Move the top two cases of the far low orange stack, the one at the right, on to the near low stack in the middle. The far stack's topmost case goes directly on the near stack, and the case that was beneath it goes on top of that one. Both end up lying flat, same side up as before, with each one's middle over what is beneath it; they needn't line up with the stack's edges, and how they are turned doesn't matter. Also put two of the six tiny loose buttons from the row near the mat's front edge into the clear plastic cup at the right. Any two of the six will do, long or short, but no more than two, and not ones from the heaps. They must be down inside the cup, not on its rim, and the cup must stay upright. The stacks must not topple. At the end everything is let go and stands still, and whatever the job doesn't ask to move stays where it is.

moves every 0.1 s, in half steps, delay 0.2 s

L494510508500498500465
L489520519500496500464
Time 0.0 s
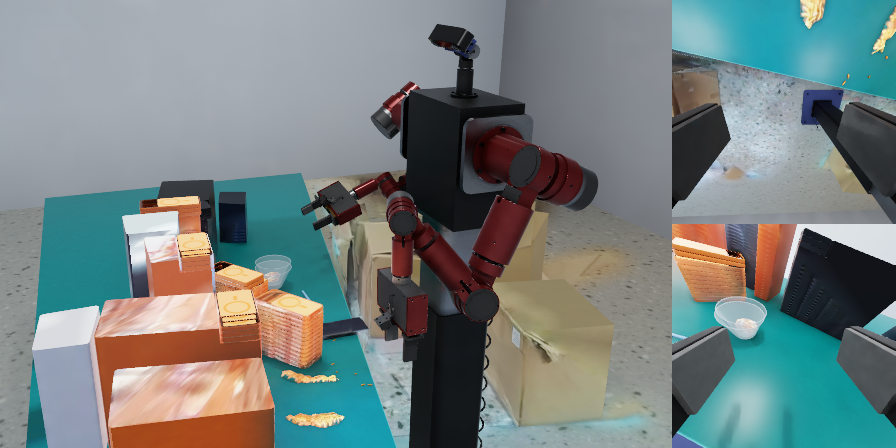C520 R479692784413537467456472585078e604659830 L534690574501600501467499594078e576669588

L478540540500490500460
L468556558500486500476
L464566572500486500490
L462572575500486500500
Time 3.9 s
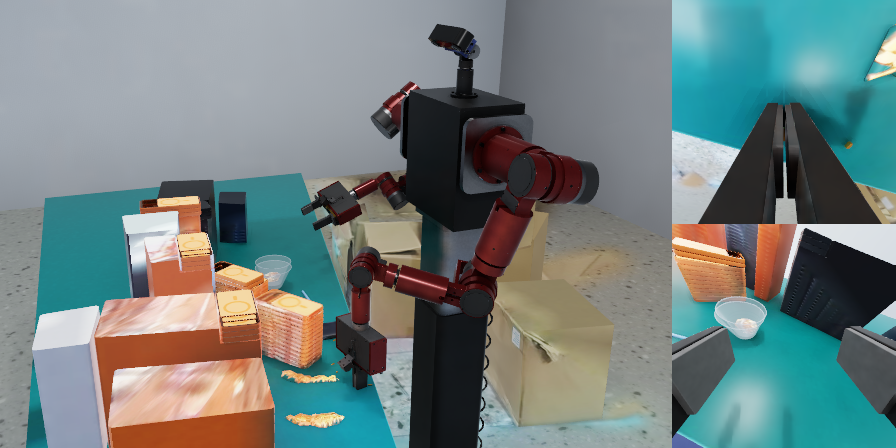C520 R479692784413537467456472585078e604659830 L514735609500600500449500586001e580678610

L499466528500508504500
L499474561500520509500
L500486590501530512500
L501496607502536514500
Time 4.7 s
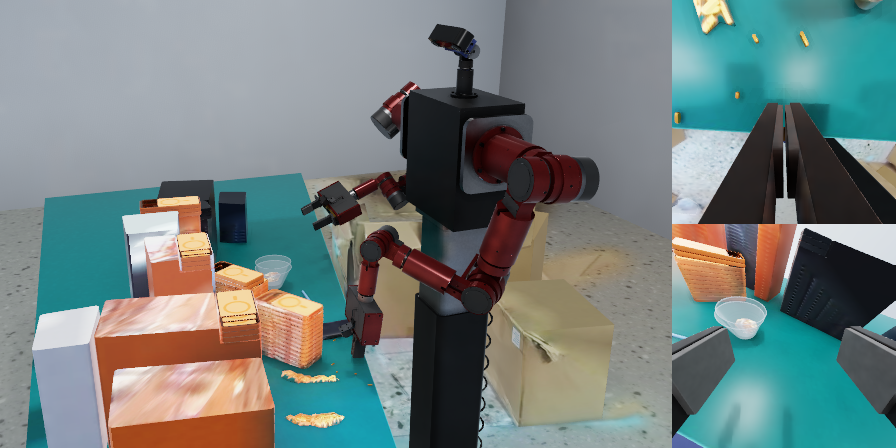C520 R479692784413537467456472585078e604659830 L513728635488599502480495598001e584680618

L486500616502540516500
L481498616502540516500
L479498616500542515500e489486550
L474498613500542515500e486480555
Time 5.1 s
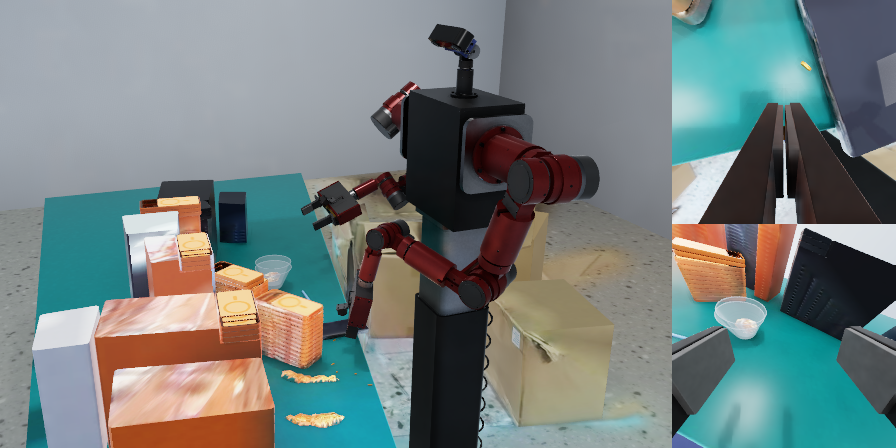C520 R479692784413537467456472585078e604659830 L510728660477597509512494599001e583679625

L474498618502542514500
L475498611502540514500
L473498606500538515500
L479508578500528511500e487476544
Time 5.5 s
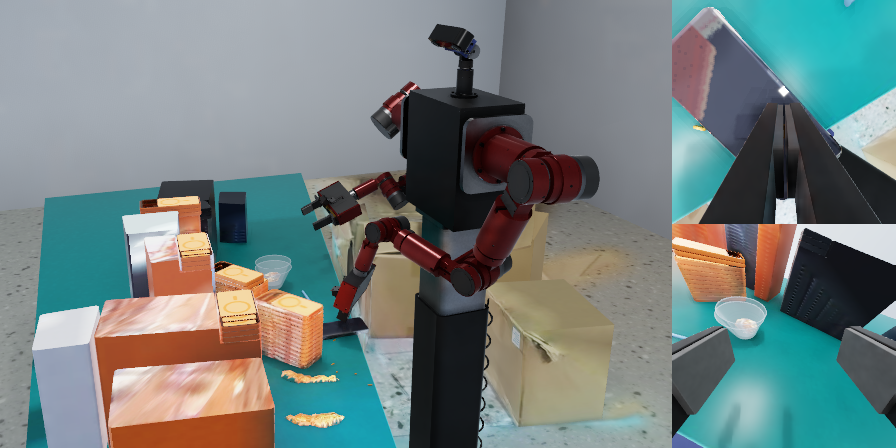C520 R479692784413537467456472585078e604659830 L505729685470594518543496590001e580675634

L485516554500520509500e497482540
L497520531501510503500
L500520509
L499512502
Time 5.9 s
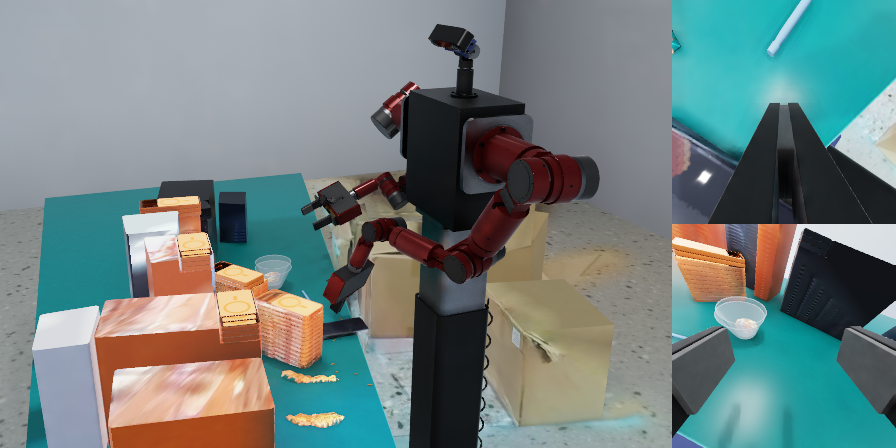C520 R479692784413537467456472585078e604659830 L501731700467591524559500581000e577671640

L500506500
L498500499500500500516
L498500499500500500516
L500498500500498500509
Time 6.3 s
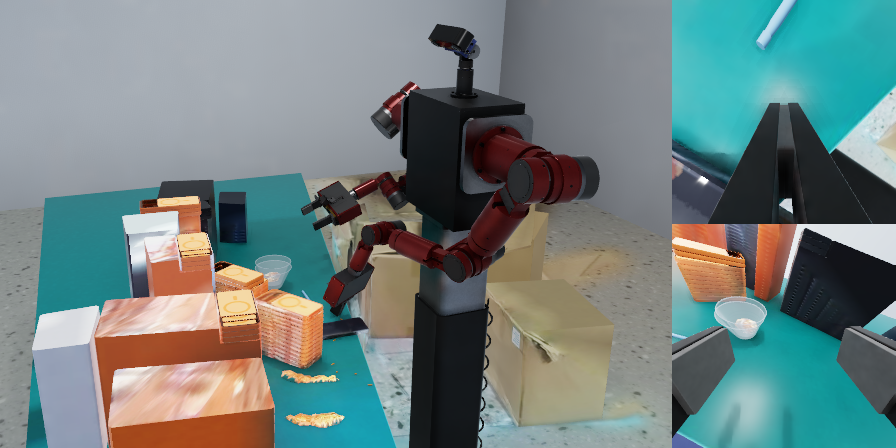C520 R479692784413537467456472585078e604659830 L501734700468591524560500580004e577670641

L500498500
hold
hold
hold
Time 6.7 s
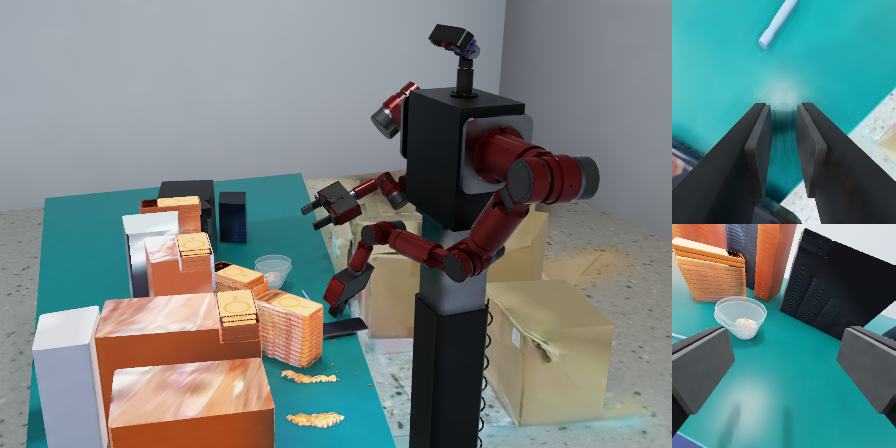C520 R479692784413537467456472585078e604659830 L501734700468592524559500580017e577670641

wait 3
L500492500
L500484500
L507474484498502499500
L513468466497502497500
L526478437495502491500
L536486413491502490500e526526476
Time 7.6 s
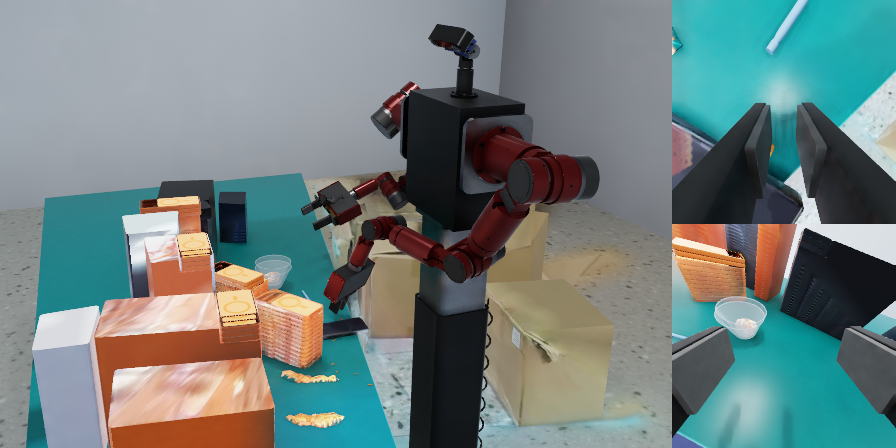C520 R479692784413537467456472585078e604659830 L502729698468592523560500580017e578671640

L539492397490502489500e529526474
L541496393489502484500
L532496389489502486500
L522494387490500489500
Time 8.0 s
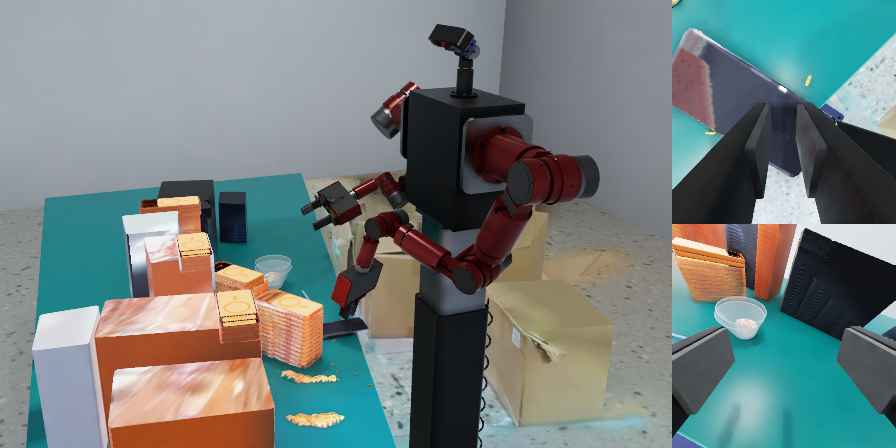C520 R479692784413537467456472585078e604659830 L510726679477596517561500579017e582676634

L516496385490500487500
L511496382489502486500
L499494384488502488500
L490492384490502489500
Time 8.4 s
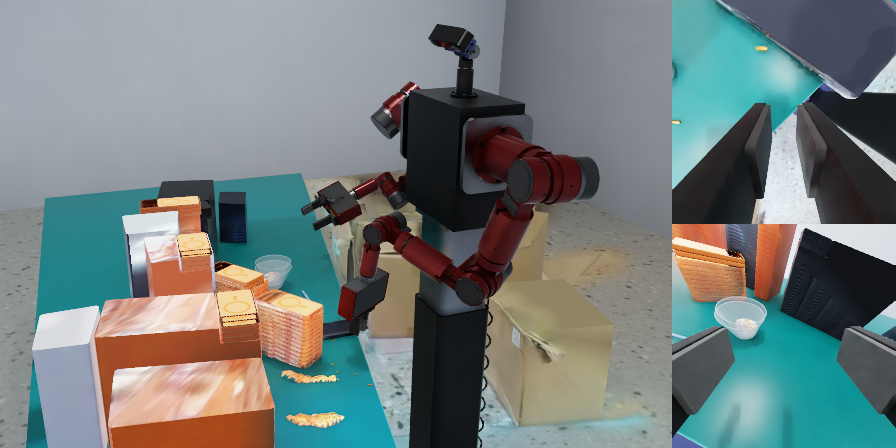C520 R479692784413537467456472585078e604659830 L515725655488599510562500578017e582678624

L484492388490502489500
L481494395491500490500
L485496425494500493500
L490496449495500496500
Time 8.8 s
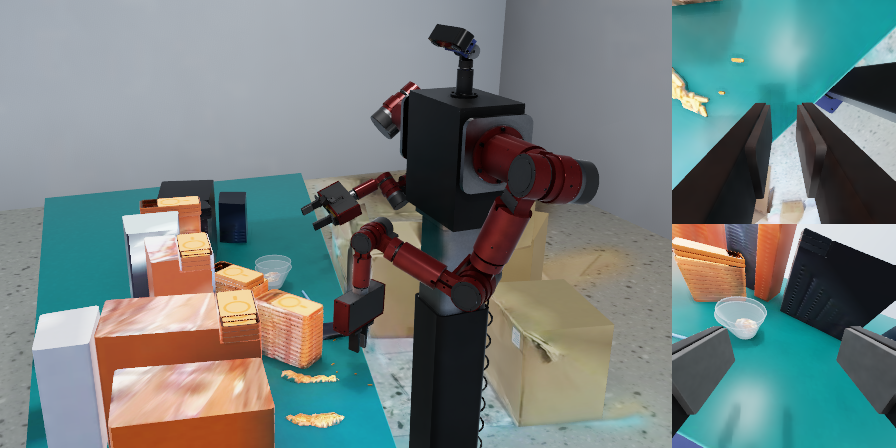C520 R479692784413537467456472585078e604659830 L513724632497600503564500577017e577676614

L495498476
L497498492
hold
hold
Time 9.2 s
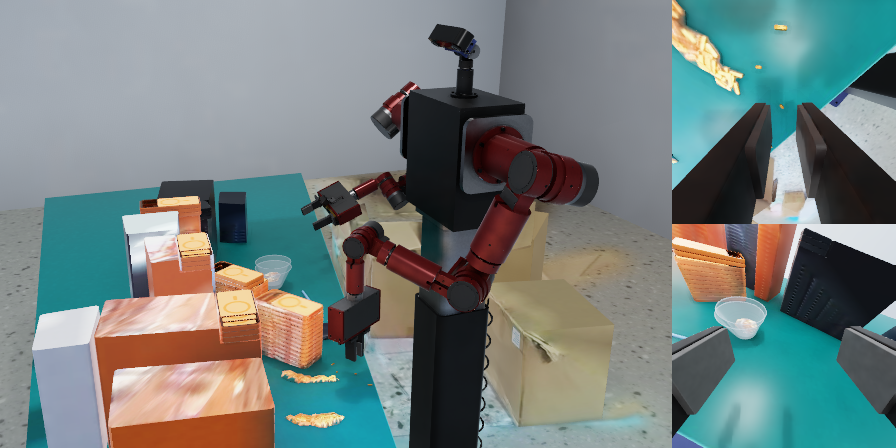C520 R479692784413537467456472585078e604659830 L512723623500600500563500577017e574674609

L499506497500470500500
L500512496500438500500
L500514500500434500500
L499514502500440500500
L500524500500446500500
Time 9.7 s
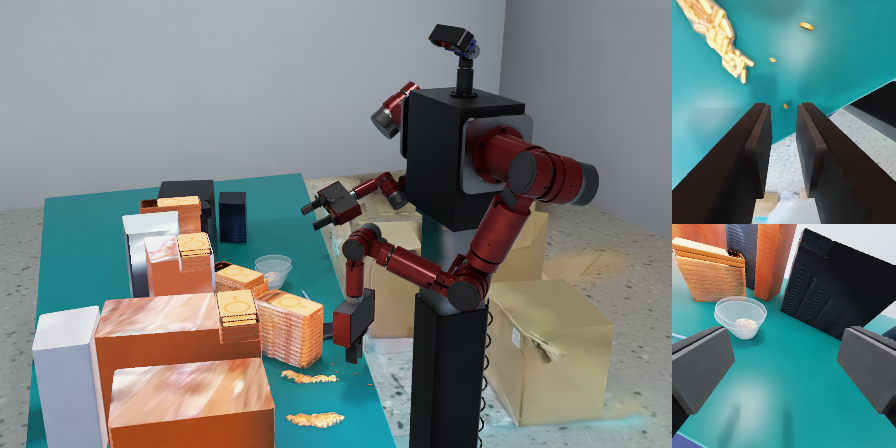C520 R479692784413537467456472585078e604659830 L511725622500600500544500590017e575674612

L500536500500452500500
L502536501501474498500
L502530501
L500520500
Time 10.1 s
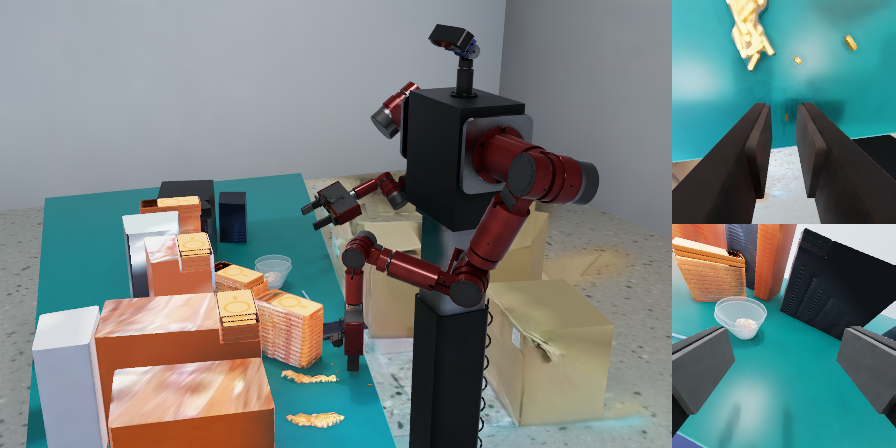C520 R479692784413537467456472585078e604659830 L511731621500600499502501600017e576675618

L503514499
L502508501
L500506500
L500504500
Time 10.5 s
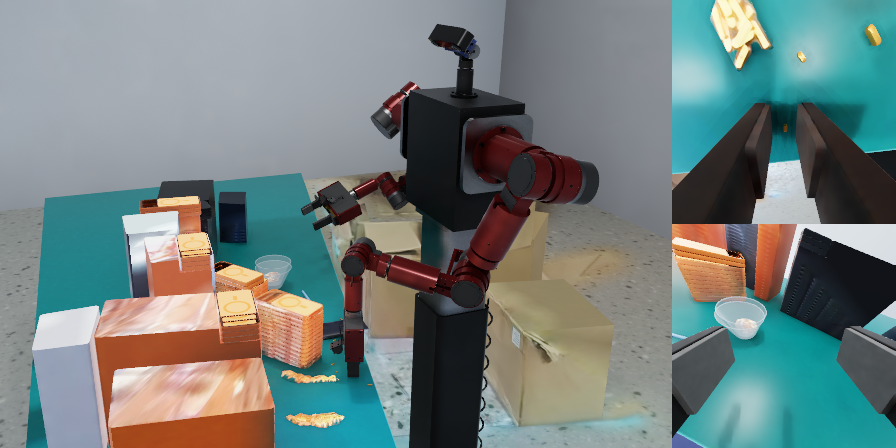C520 R479692784413537467456472585078e604659830 L511734622500600500500500600017e577675618

hold
L500502500500500500484
L500502500500500500484
hold
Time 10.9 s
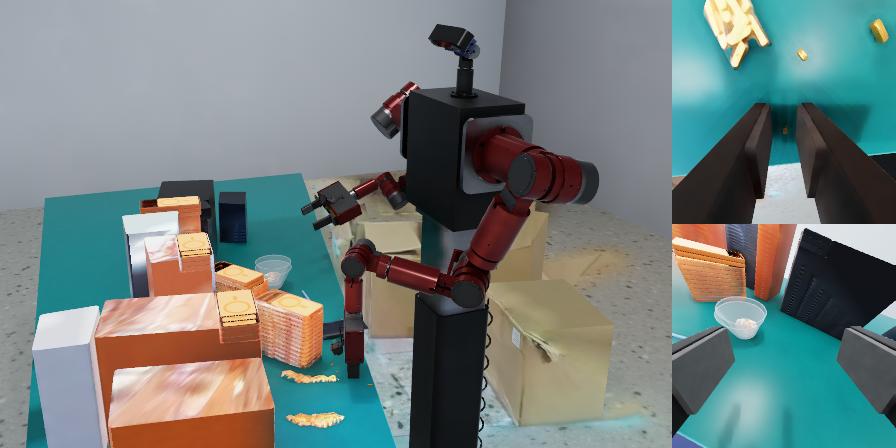C520 R479692784413537467456472585078e604659830 L511735622500600500500500600009e577675618

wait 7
L500490500
L500480500
L501472518503506503500
L500464535504512506500
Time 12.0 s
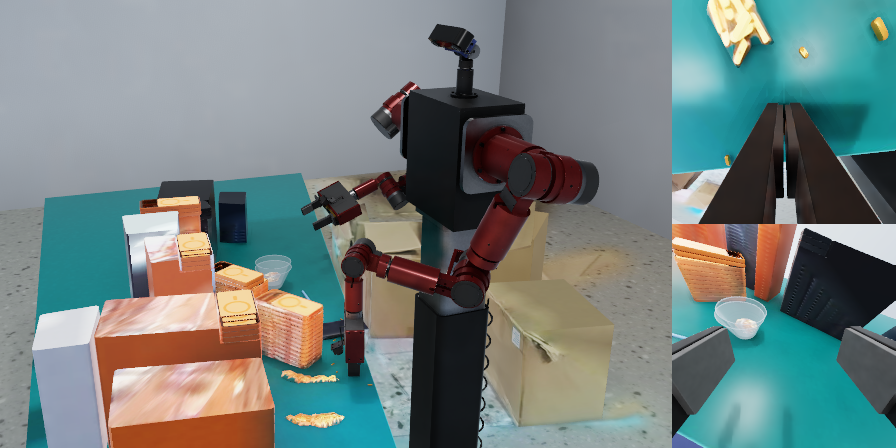C520 R479692784413537467456472585078e604659830 L511734621501600500500500600001e577676618

L503476571504526511500
L504488605507536514500
L503498622511540516500
L498500624510544517500
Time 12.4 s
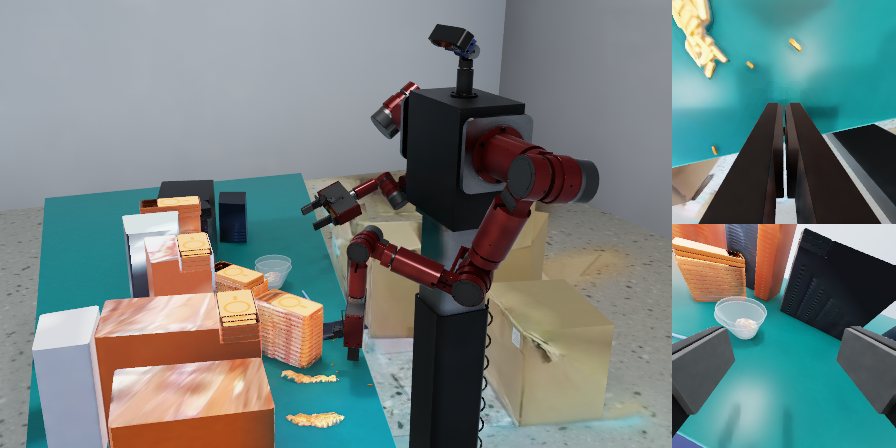C520 R479692784413537467456472585078e604659830 L511728632495600503514498599001e579676622

L492500626510546517500
L488500626510546517500
L483500623510544517500e485490513
L479500622510544517500e477484516
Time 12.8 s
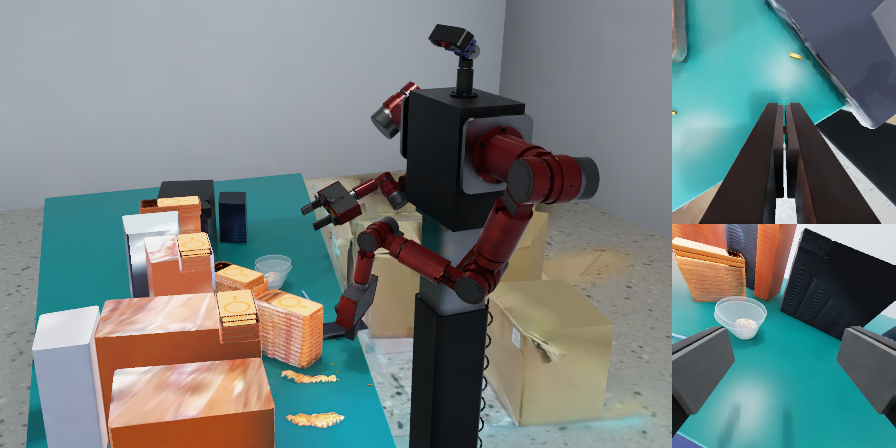C520 R479692784413537467456472585078e604659830 L510728659484598514546495589001e582677627

L475498616508546517500
L474498618508546517500
L477506592507534514500
L483514569504524511500
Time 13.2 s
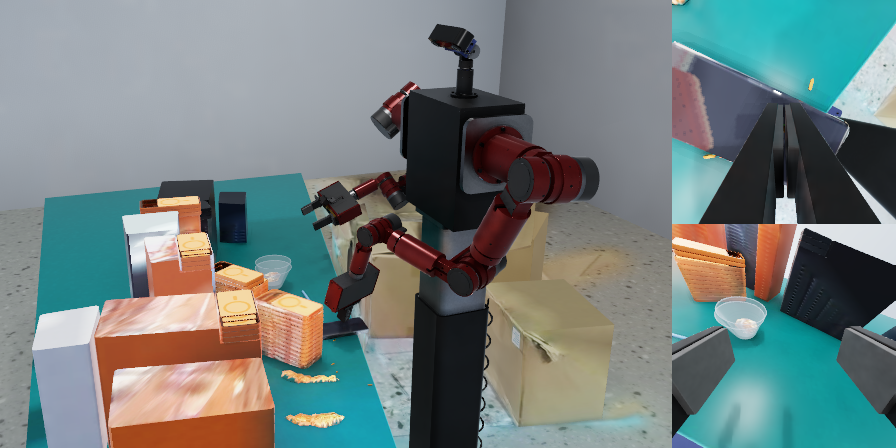C520 R479692784413537467456472585078e604659830 L506729682479594526571496571001e578675631

L490520537502514505500
L497522512
L499516502
L500506500e509502510
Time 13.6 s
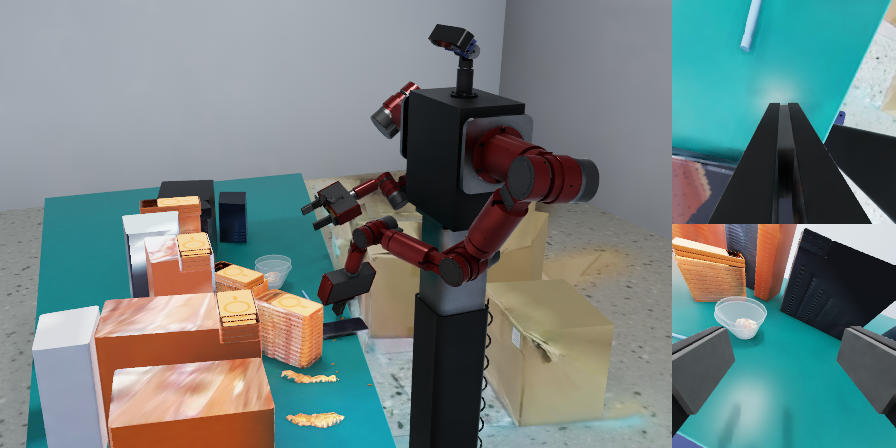C520 R479692784413537467456472585078e604659830 L502732697478591534583500556000e574671635

L498502499500502500516e509502510
L501500503502500501516
L500498500500500500509
hold
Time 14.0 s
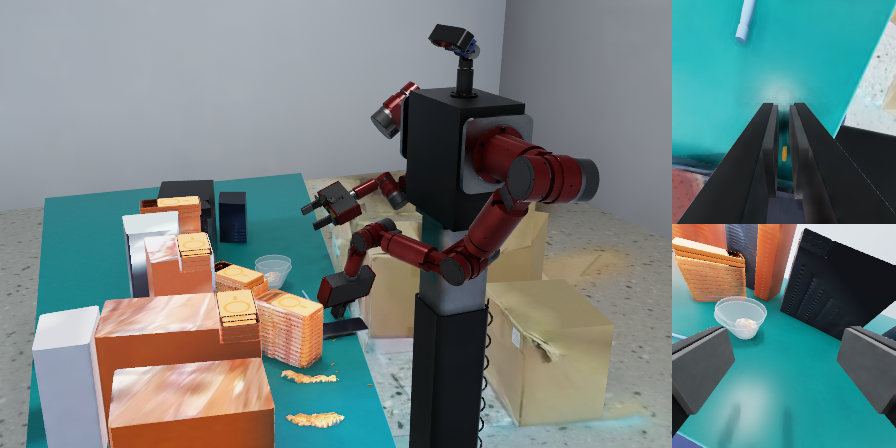C520 R479692784413537467456472585078e604659830 L502734697478591534583500555012e574670636

hold
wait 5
L508500506
L517500512
L515502506
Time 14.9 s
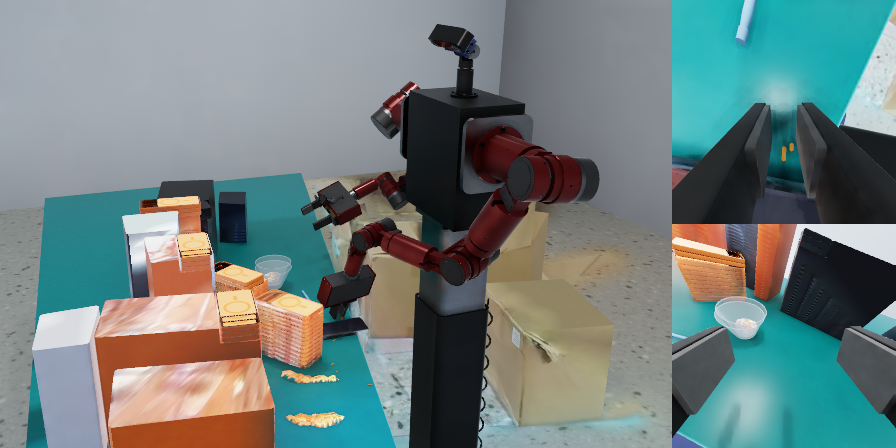C520 R479692784413537467456472585078e604659830 L502733697478591534584500555017e575671637

L507504499
L505504493
L507502490
L509502489
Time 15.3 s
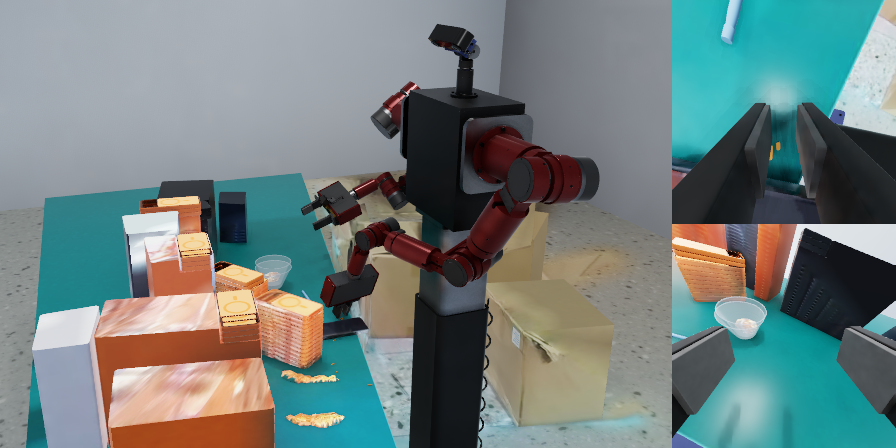C520 R479692784413537467456472585078e604659830 L504734699478591534584500555017e576672637

L509502491
L504502495
Le508504506
L496496505e503496512
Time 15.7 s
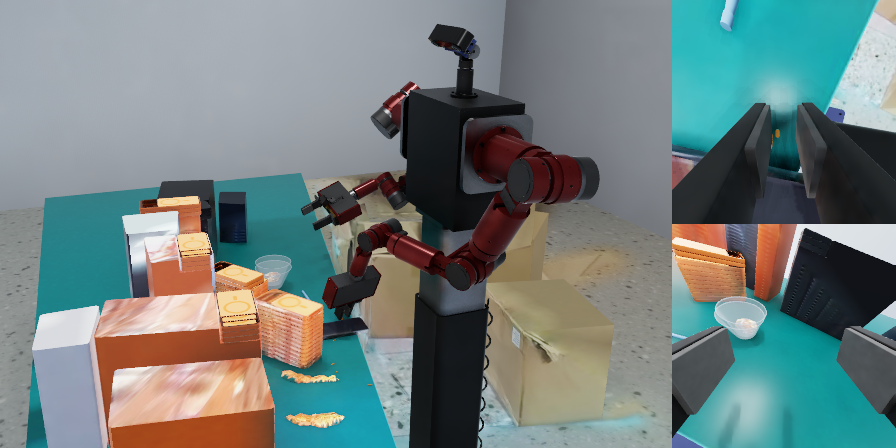C520 R479692784413537467456472585078e604659830 L506734697478591534584500555017e578673636

L490490513
L484484511
L480480506
L488486503
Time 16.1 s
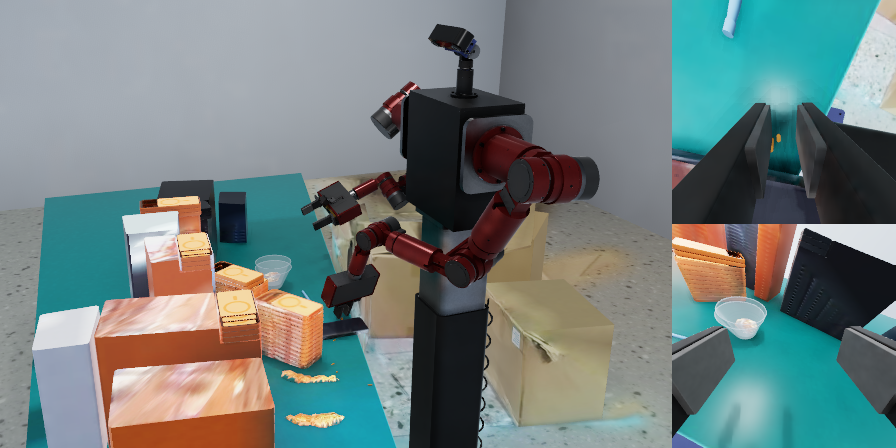C520 R479692784413537467456472585078e604659830 L504733698478592534584500555017e577672638

L496494500
hold
hold
hold
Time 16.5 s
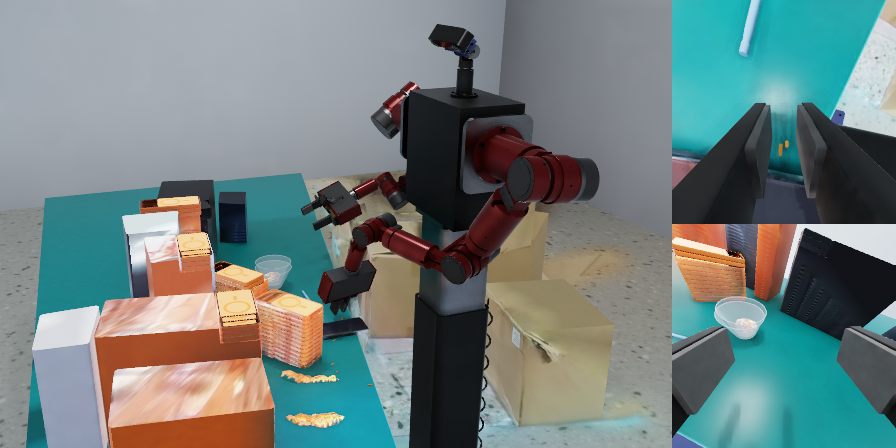C520 R479692784413537467456472585078e604659830 L502731698478591534584500555017e575670638

L505510502
L513518506
L512518503
L509516500
L505510498
L503506497
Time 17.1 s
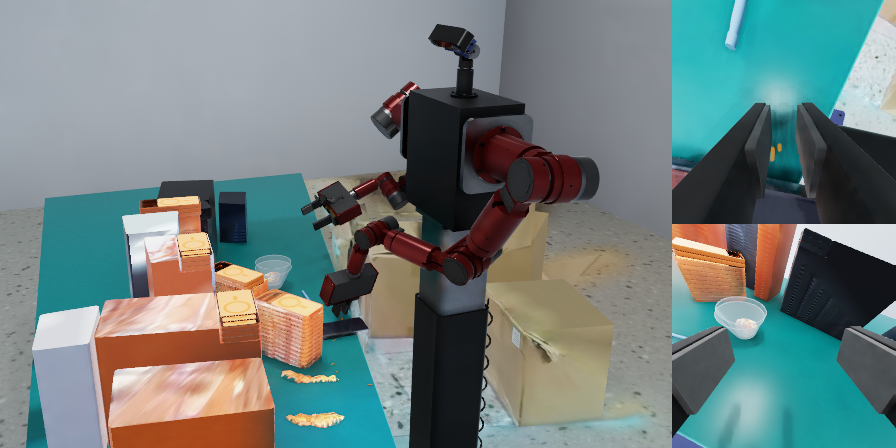C520 R479692784413537467456472585078e604659830 L504733699478591534584500555017e577671638

L504502495
L506502492
L507502488
L507502488
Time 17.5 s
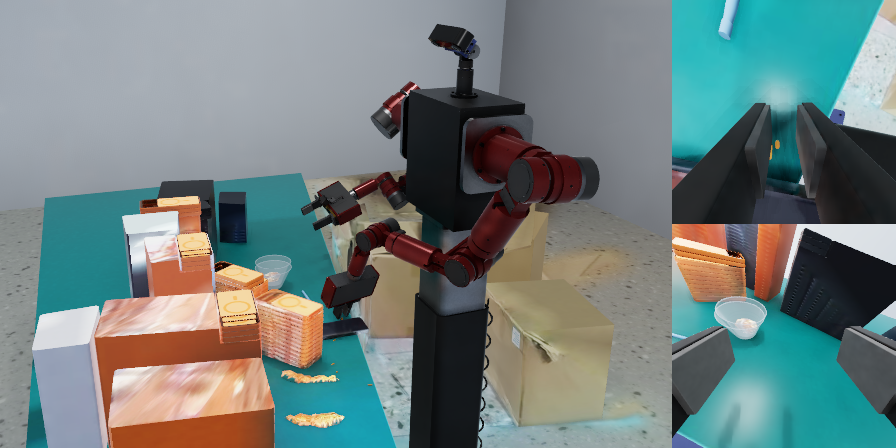C520 R479692784413537467456472585078e604659830 L505734698478591534584500555017e578672638

L505502493
hold
hold
hold
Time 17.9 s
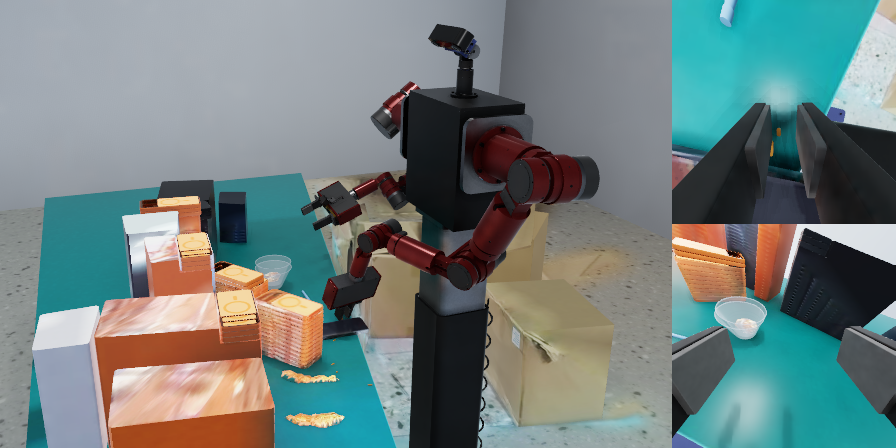C520 R479692784413537467456472585078e604659830 L506734696478591534583500555017e579673637

R488500488493502495460 L502492501
R476500476485502489460 L502484501
R449494447471502481460 L505470489500498500500
R427492428462506472460e346576546 L510460478498496499500
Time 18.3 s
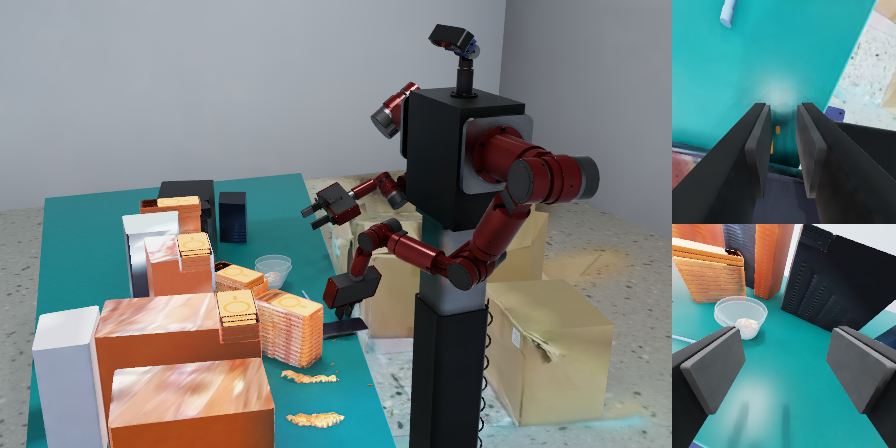C520 R478693782414539467456477587052e599661832 L506733696478592534584500555017e579674636

R412484413456506472474e329578516 L524464451493490495500
R406484410454506471495 L536468428491486491500
R404484411452506470500 L543476412490482489500
R404482411452508470500 L547480403490480487500
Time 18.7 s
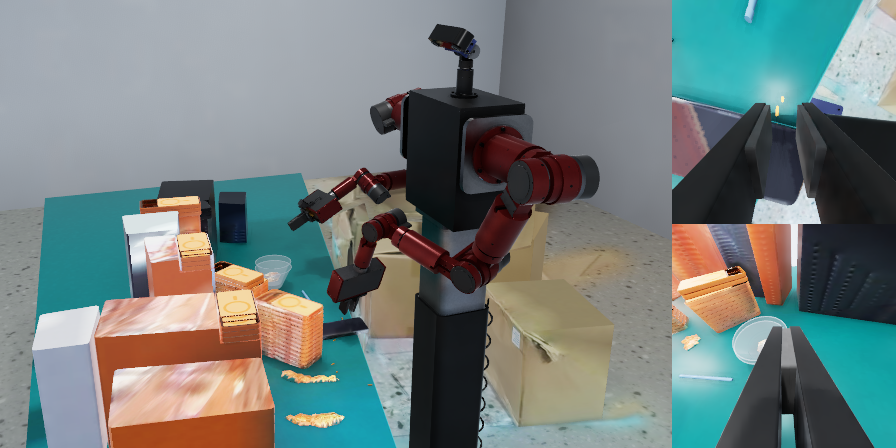C520 R466694770421547460459509591000e576673838 L509726690478593530582500558017e581675635

R405482412453508468500 L549480399489482486500
R406484410451508467500 L549480399488482488500
R405484412451510467500 L549480399488480488500e527514488
R408486411452510466500 L551482400488480488500e526512492
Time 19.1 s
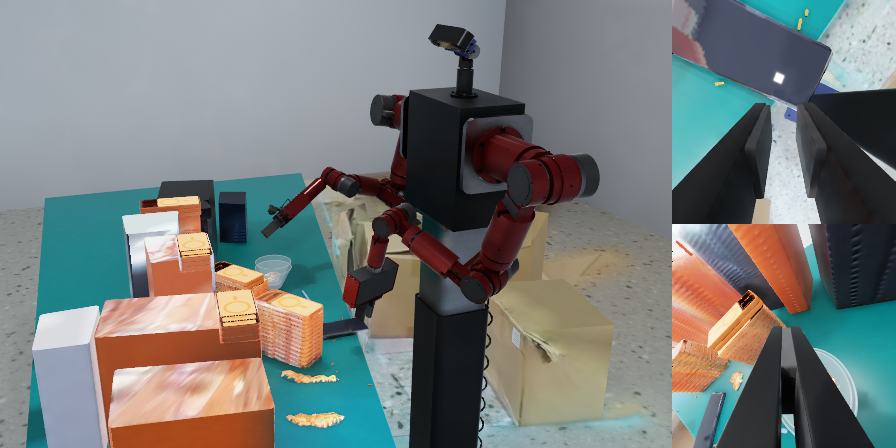C520 R447693751431549447472550582000e547682826 L519721670485597520573498568017e586679630

R408486411452508466500 L550480402490480489500
R408486411452508466500 L548480401488482488500
R412486417453508468500 L546482407490482489500
R417486420455508469500 L541482411490482489500
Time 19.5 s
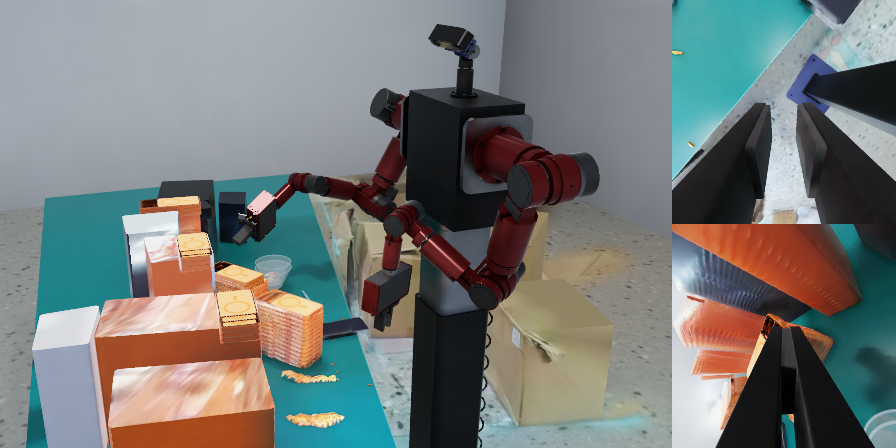C520 R426692730441544432498583556000e525681809 L532716645493599507561499579017e591682627

R440490443468506477500 L528488436492488492500
R461492461480504487500 L515492461495492498500
R482498481492502494500 L508496482e504500506
R495496496 L502498496e501498512
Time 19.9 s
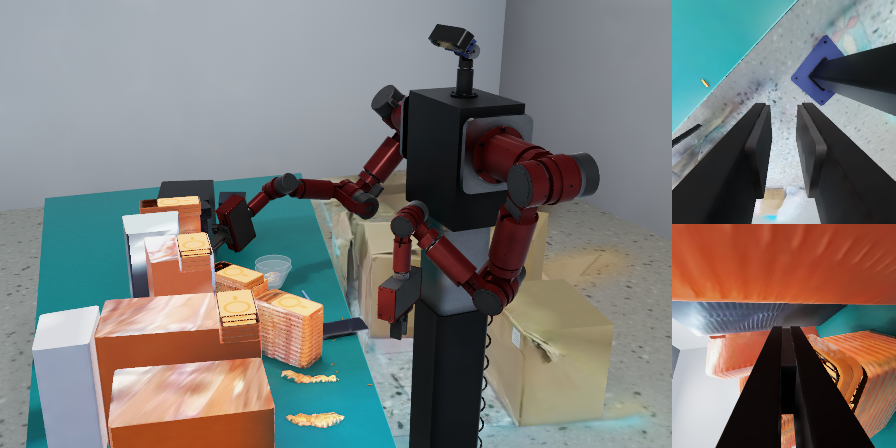C520 R412690717445535425517593531000e512675798 L539714631499600501553500585017e592683623

hold
hold
hold
hold
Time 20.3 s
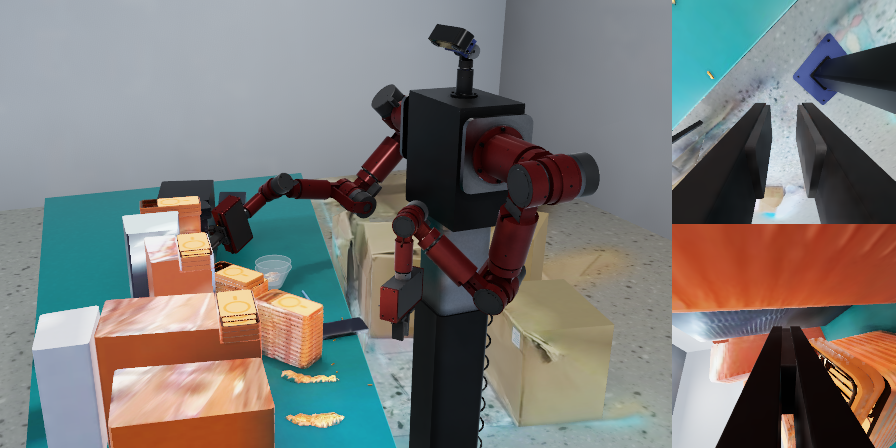C520 R410690715445534424520594528000e510674796 L540713628499600499551501586017e593683623

R500518500
R497538501
R499552502
R499554502
R503544499
R506532496
